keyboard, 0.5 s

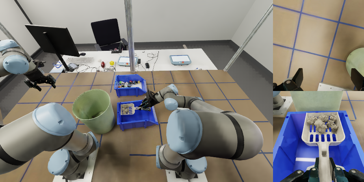R 11 767 477, -75 65 -8, -10 0 99, 21. L -616 538 495, 0 100 0, 97 0 26, 88. Camera 917, -2 76 65, 100 3 0

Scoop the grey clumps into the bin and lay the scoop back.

R> a6 r123 s2 k1 q1 j5 x21
